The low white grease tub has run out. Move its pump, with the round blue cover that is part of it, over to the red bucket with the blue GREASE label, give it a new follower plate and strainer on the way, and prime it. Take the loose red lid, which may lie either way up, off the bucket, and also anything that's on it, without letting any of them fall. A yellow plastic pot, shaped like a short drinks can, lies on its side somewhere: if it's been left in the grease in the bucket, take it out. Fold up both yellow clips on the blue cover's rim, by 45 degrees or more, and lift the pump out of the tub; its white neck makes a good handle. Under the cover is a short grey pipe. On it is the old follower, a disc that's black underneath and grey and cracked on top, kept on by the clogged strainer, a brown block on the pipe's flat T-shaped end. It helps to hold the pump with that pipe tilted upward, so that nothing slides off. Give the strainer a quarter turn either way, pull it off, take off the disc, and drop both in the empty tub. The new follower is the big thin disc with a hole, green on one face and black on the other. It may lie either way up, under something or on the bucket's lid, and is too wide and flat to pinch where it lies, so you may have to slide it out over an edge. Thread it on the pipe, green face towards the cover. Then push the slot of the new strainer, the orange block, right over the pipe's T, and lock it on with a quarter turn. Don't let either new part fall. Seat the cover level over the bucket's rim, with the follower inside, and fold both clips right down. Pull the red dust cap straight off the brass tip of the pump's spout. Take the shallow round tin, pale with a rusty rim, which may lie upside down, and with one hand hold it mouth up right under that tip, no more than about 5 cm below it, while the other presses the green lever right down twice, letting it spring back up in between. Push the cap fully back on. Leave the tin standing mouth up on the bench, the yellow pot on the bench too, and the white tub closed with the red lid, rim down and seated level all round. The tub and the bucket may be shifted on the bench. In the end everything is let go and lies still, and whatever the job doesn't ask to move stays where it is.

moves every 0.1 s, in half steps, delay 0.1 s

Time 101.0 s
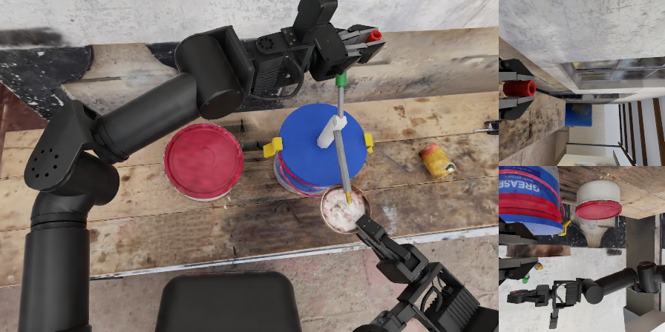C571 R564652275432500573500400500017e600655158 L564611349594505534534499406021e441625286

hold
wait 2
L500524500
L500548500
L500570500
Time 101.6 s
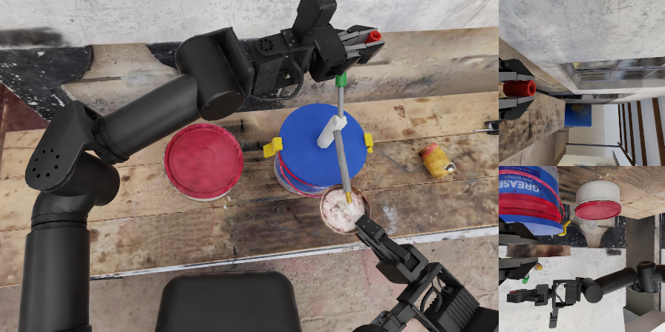C571 R563652275432500573500400500017e600655158 L564615349594505534534500406021e441627285

L498574500
L498574500
L500582498
L500576498
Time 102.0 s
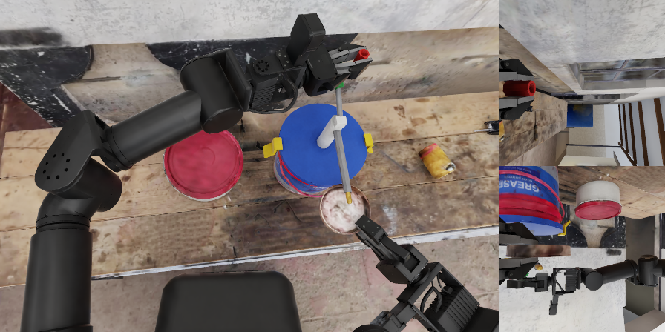C571 R563652275432500573500400500017e600655158 L564627350594504534534500406021e440633285

L500570498
L500546498
L500526498
L500516498
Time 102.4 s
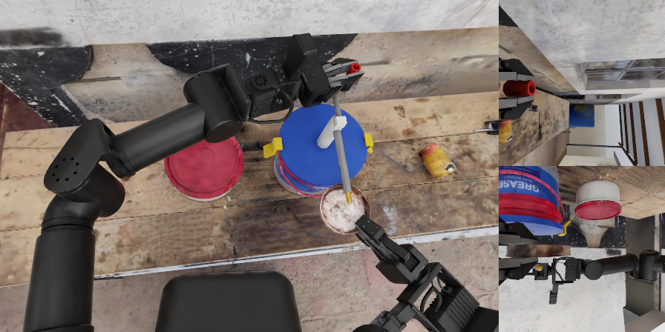C571 R563652275432500573500400500017e600655158 L564634350594504534534500406021e440638284

L500516498
L500514498
L500514498
L500514498
L500514498
L500514498
L500514498
L500514498
L500514498
L500514498
L500488498
L500462498
L500428498
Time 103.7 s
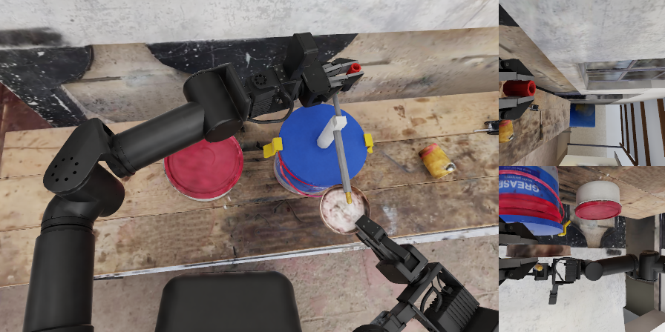C571 R563652275432500573500400500017e600655158 L564632349594506534534499406021e440635285

L500410500
L500414500
L500428502
L498460502
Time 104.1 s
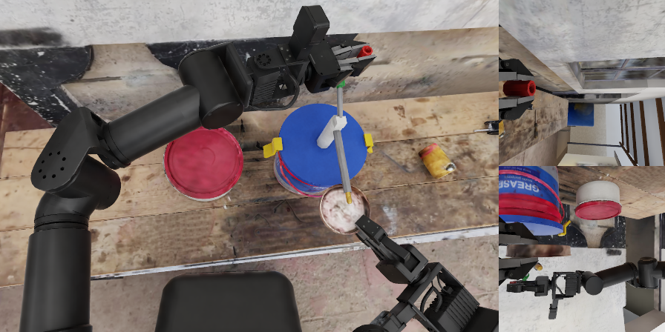C571 R563652275432500573500400500017e600655158 L564618349594506534534499406021e440629285

L500482502
L500494500
L500494500
L500494500
L500494500
L500494500
L500494498
L500494498
L500494500
L500494500
L500494500
L500494500
L500494500
L500522500
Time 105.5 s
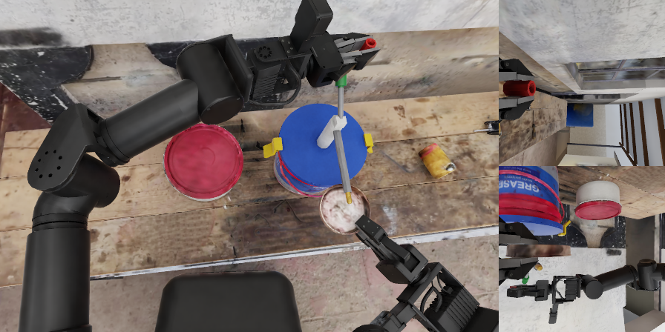C571 R563652275432500573500400500017e600655158 L564616349594506534534499406021e440628285

L500550500
L500578500
L500586498
L502586496
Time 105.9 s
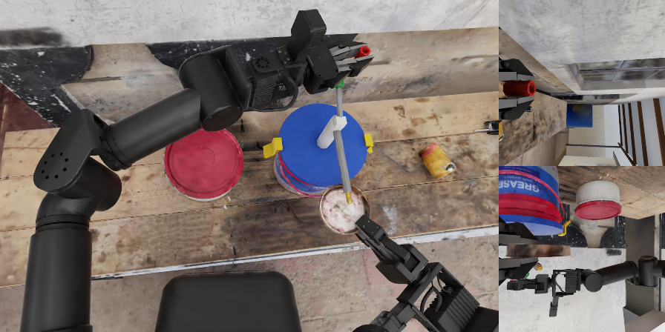C571 R563652275432500573500400500017e600655158 L564626350594504534534500406021e440633285

L500580498
L498552498
L498528500
L498516500
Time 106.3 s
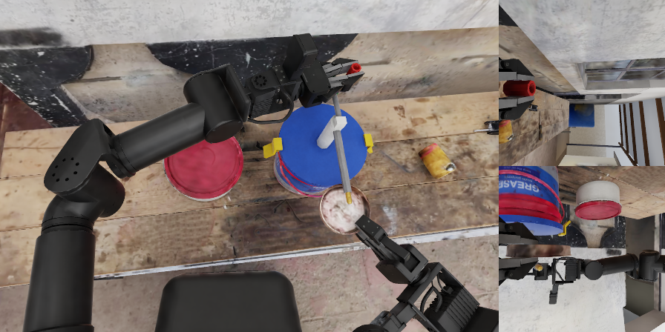C571 R563652275432500573500400500017e600655158 L564634350594504534534500406021e440638284

L498516500
L498516500
L498514500
L498514500
L500514500
L500514500
L498514500
L498514500
L500514500
L500514500
L498482500
L498450500
L500410498
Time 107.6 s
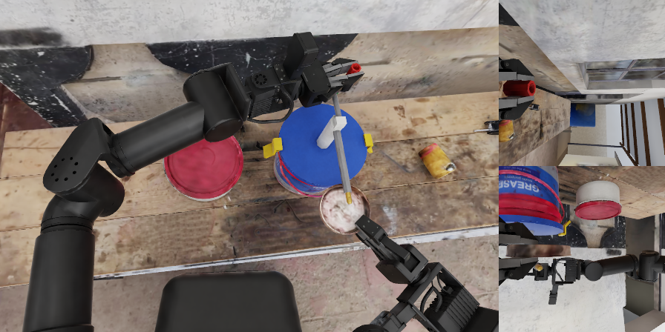C571 R563652275432500573500400500017e600655158 L564631349594506534534498406021e440635285

L500390496
L498400468493502492490
L494414444485504485490
R534504496500504500490 L491450424475506484490
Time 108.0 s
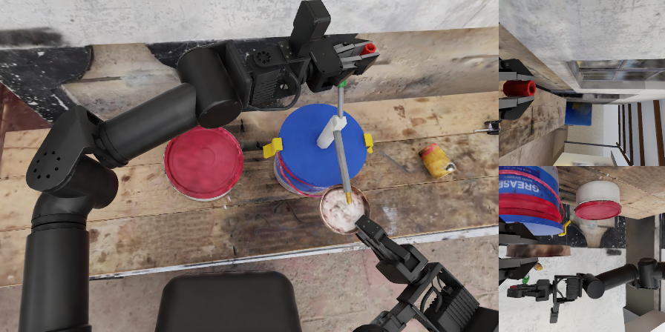C571 R563652275432500573500400500017e600655158 L564614344595504532533491406021e438630285

R568506491500510500490 L488472415469508482490
R600516491500518500490 L491496406463508483490
R611524488500520500490 L491506408461508483490
R616536490500520500490 L493516408459510483490
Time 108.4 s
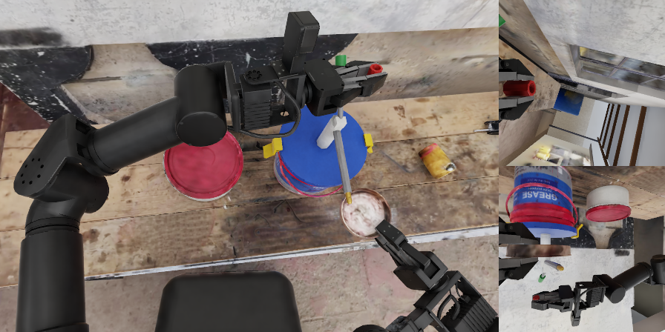C571 R580656272438500579500400501017e599655157 L562611326596501527525463410021e432637283

R614542492500520500490 L492520412455508483490e489576481
R606552496502520500490 L492522410453508485490
R602558499502520500490 L494522410453508485490
R594566501502520502490 L494522412453508487490
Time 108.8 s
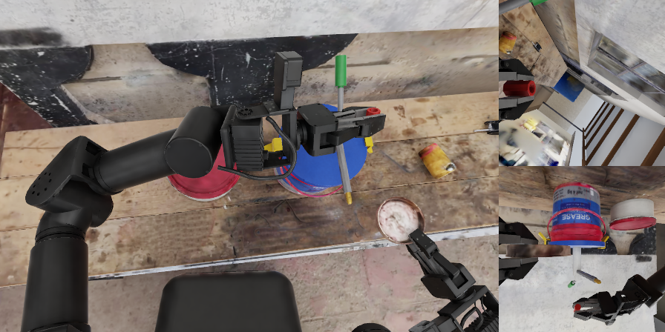C571 R601667270449501586500400501017e598659159 L561616308598499521516434427021e430650280

R588574502502520502490 L494526410453510487490
R579582504502520502490 L492526410451510489490
R571586507502520502490 L492530412449510492490
R559592508502520502490 L494536416449508492490
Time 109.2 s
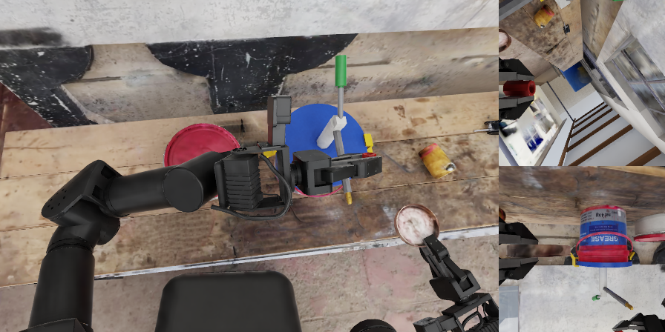C571 R617685270461502592499400502017e596668165 L560622290599499515507412453021e431664273

R549596507504520502490e486536525 L498546420447508492490
R533600508504520502490e483528517 L505564427445510494490
R519608507500518502490 L508574439446508496490e500562442
R507582508500512502490 L505570464460506497490e491544455
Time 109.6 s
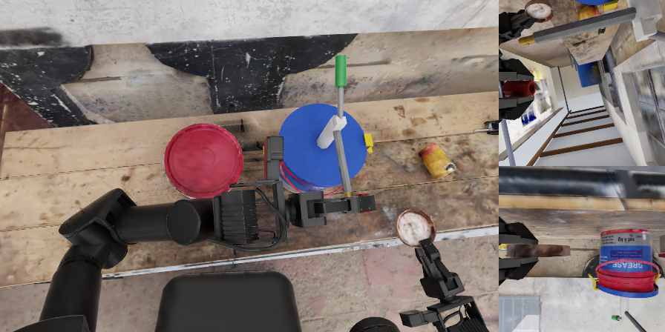C571 R625706270474501597499400501017e593676169 L560633276599500510501401489021e431677263

R501552510502506502490 L503564480474504498490
R501534510 L498552502486500501490
R501530508e511498507 L499542508
R500514506e512494501 L499522510
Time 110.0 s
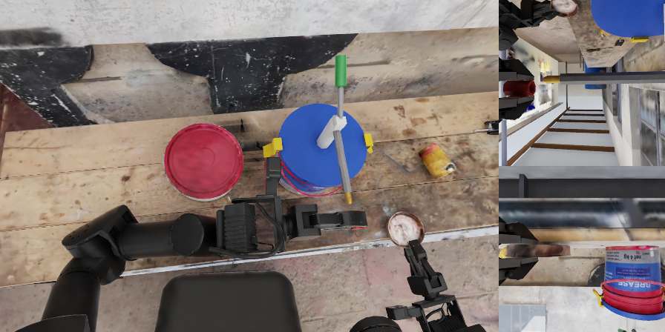C571 R625715272477500597500400500017e591679172 L561643274600500508500400500021e430682258

R500504502 L498510504
hold
hold
hold
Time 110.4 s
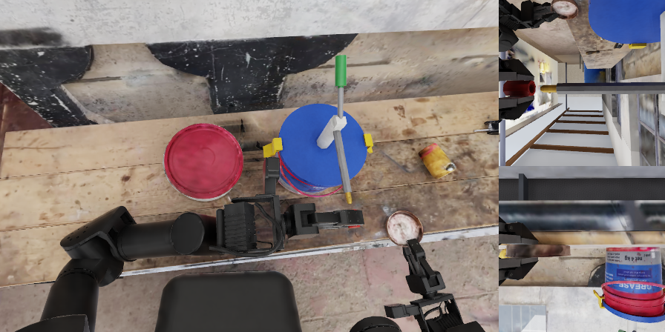C571 R625716272477500597500400500017e592678172 L560644275600500508500400501021e429682257

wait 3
R500502500500500500516
R500502500500500500516
R500500500500500500513
hold
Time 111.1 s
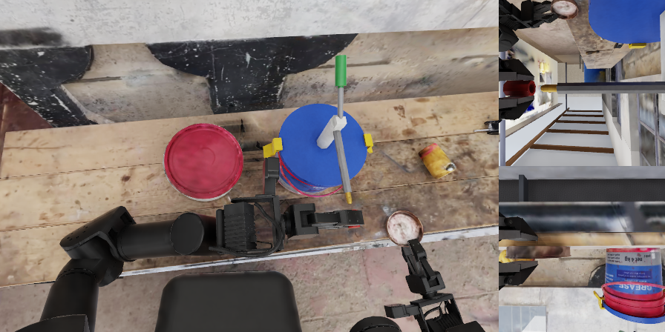C571 R625716272477500597500400500031e592678172 L560644275600500508500400501021e429682257

hold
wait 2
R505498482 L499498510
R510498465 L499498520
R508492467490500497500 L498498528
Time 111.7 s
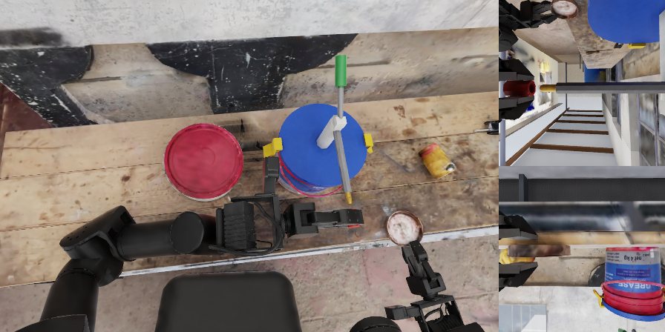C571 R625716269477500597500400500031e592677170 L560644276600500508500400501021e429682258

R504482478480500495500 L498500528
R499468492473500494500e503462462 L498500528
R496468502469500492500e507454461 L498500528
R494480502481498493500 L498500528
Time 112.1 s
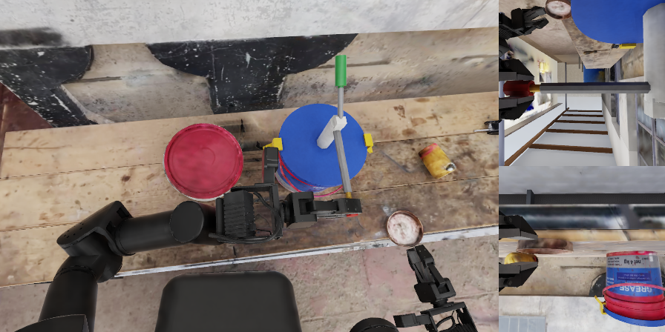C571 R626711268478519596497402518031e593672165 L560644281600500508500400501021e428680259

R498492498 L498500528e491480519
L497500520e491484515
L499500510
hold
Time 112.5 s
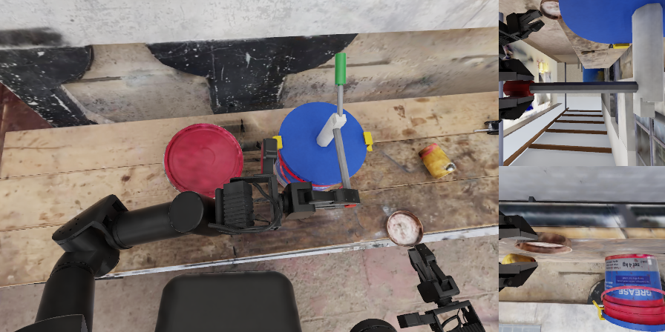C571 R625710268477521595495402520031e593669163 L559644285600500508500400501021e427678261

hold
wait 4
L500500500500500500526
L500500500500500500526
L500500498500500500520
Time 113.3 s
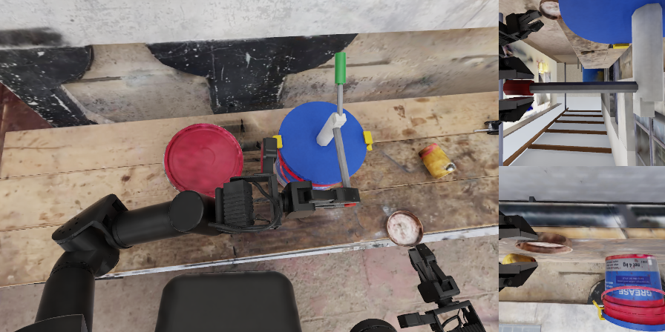C571 R625710268477521595495402520031e593669163 L560644285600500508500400501040e427678262

L500500498500500500505
hold
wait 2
R497502512 L476500498
R494502525 L452500495
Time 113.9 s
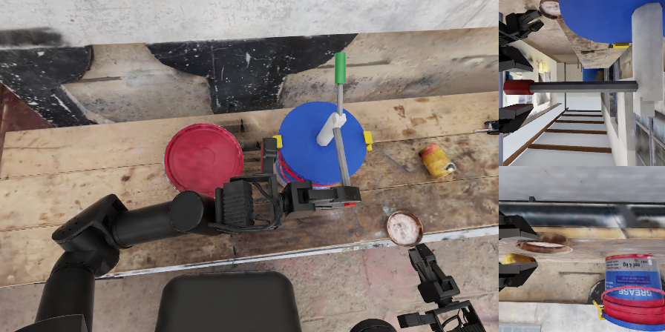C571 R626710268478521595495402521031e593670164 L558644284600500508500400501045e424677261

R488500533 L434502497
R488498535 L430502497
R488498535 L434502499
R488498535e509502509 L440500498
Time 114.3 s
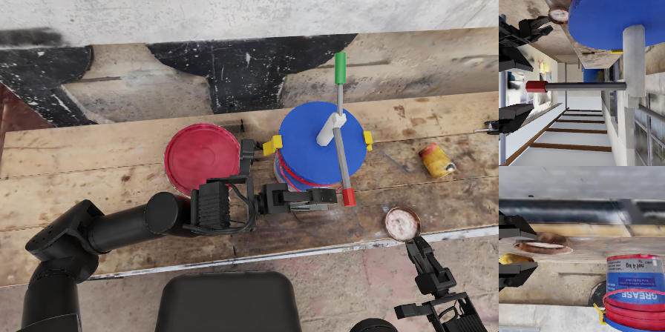C571 R624711274478522595495402521031e594671166 L545644284600500508500400501045e415677257

R488498533e511500507 L466500498e474502478
R486500531 L488502501e495508488
R489500519
R493498511
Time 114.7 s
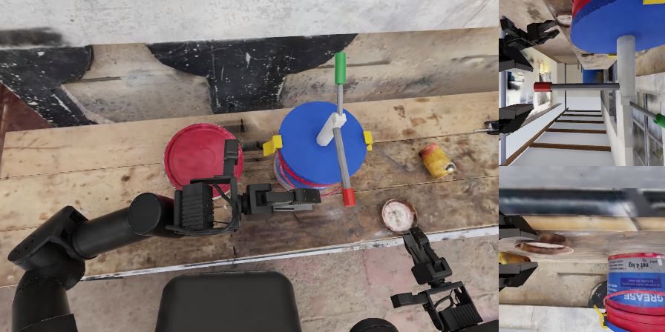C571 R623710279477521595495402521031e595671167 L541644283600500509500400501045e410676254

R501488484
R506476466
R512468447
R514468443
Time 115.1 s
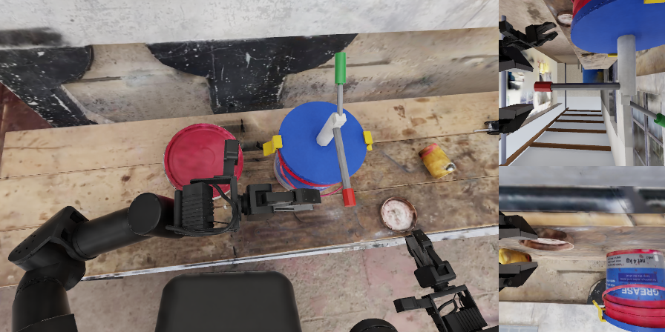C571 R624706274477521595495402520031e595668164 L541644283600500508500400501045e410676254

R512472447
R509476455e500460470
R504486474e503472480
R501498490
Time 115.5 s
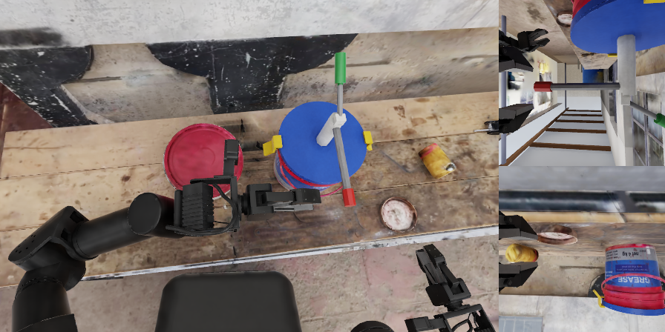C571 R626702265477521595495402520031e595663159 L541644283600500508500400501045e410676254

hold
hold
hold
hold
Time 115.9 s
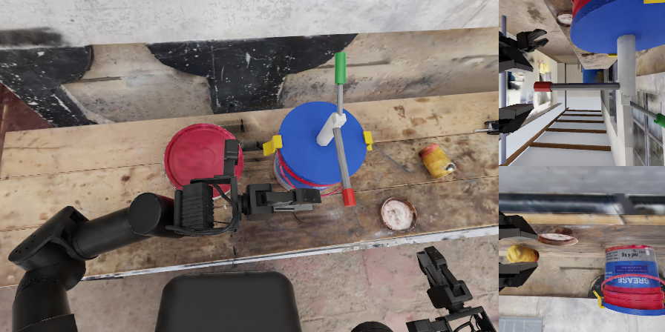C571 R626702265477521595495402521031e595662159 L541644283600500508500400501045e410676254

hold
hold
hold
hold
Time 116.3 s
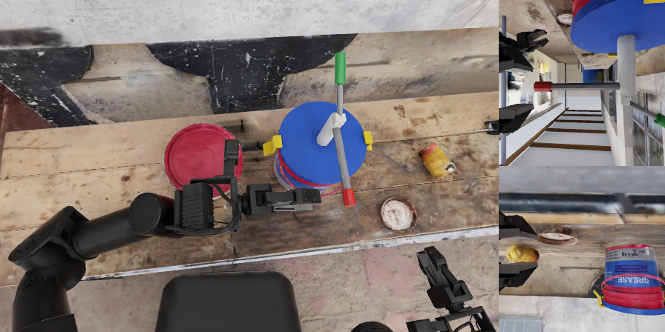C571 R626701265477521595495402520031e595662159 L541644283600500508500400501045e410676254

hold
hold
hold
hold
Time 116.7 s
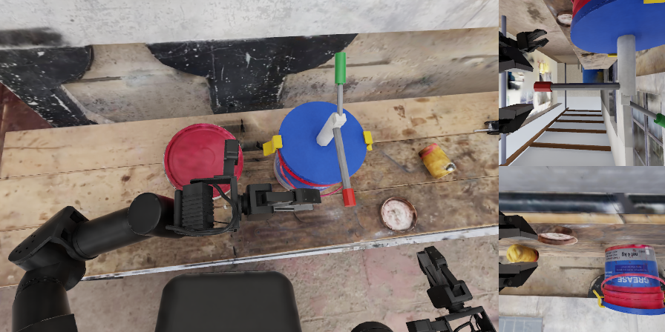C571 R626701265477521595495402520031e595662159 L541644283600500508500400501045e410676254

done
